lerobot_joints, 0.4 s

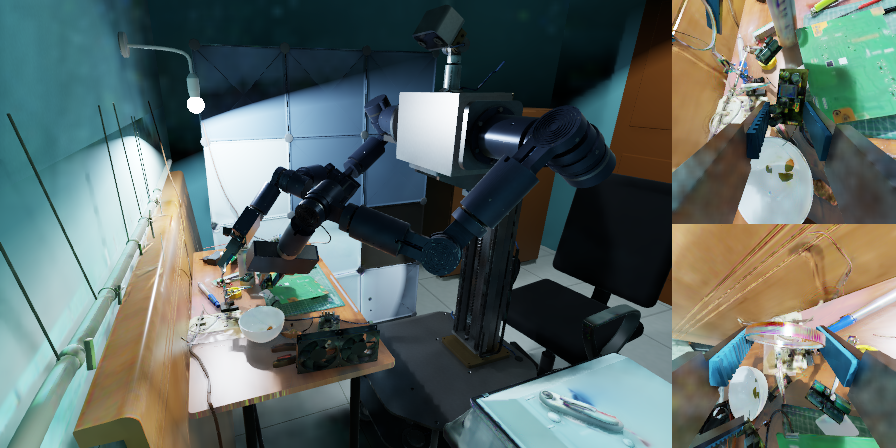R joints 147 -106 38 46 18 -51 -110, 652 -59 141, 64 37 -68, -9 -84 -54, 58. L joints -126 -102 131 -71 -32 69 48, 546 38 116, 23 -59 -78, -97 -5 -25, 31. Camera 678 926 599, -32 -88 -34, -94 34 0
{"right_j1.pos": 147.3, "right_j2.pos": -106.5, "right_j3.pos": 38.1, "right_j4.pos": 45.8, "right_j5.pos": 17.6, "right_j6.pos": -50.8, "right_j7.pos": -109.9, "right_grip.pos": 63, "left_j1.pos": -125.8, "left_j2.pos": -102.1, "left_j3.pos": 131.2, "left_j4.pos": -70.6, "left_j5.pos": -31.6, "left_j6.pos": 68.9, "left_j7.pos": 48.1, "left_grip.pos": 34}

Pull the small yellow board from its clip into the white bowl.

{"right_j1.pos": 147.3, "right_j2.pos": -106.5, "right_j3.pos": 38.1, "right_j4.pos": 45.8, "right_j5.pos": 17.6, "right_j6.pos": -50.8, "right_j7.pos": -109.9, "right_grip.pos": 18, "left_j1.pos": -130.9, "left_j2.pos": -95.9, "left_j3.pos": 133.6, "left_j4.pos": -66.6, "left_j5.pos": -33.1, "left_j6.pos": 72.7, "left_j7.pos": 40.1, "left_grip.pos": 0}
